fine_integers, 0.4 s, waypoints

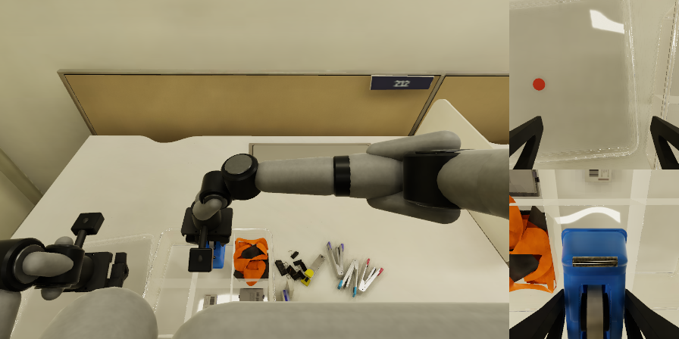R 366 161 116, 0 1 -100, 0 100 1, 46. L 287 383 118, 35 4 -94, 7 -100 -1, 89. Base. Camera 65 60 653, 71 0 -70, 0 -100 0
36573,16064,11582,50,31371,126,4572,28728,38339,11770,-30675,-1077,-5481,8924,0,0,0

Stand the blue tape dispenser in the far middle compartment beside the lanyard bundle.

36578,15804,8930,-111,31370,-15,3571,28741,38350,11769,-30640,-1059,-5538,8924,-8,2,6
